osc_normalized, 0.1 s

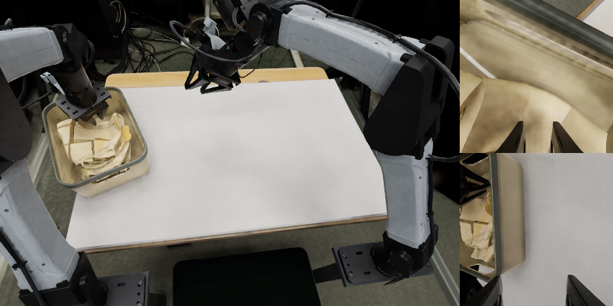R 403 77 171, 10 67 -73, 29 -72 -63, 46. L 424 354 54, 13 12 -98, 73 -69 1, 21. Camera -31 75 563, 52 -11 -84, -12 -99 6

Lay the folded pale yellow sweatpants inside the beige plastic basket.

[0.000, 0.000, 0.000, 0.000, 0.000, 0.000, 0.08, -0.004, -0.001, -0.002, 0.000, 0.000, 0.000, 0.08]
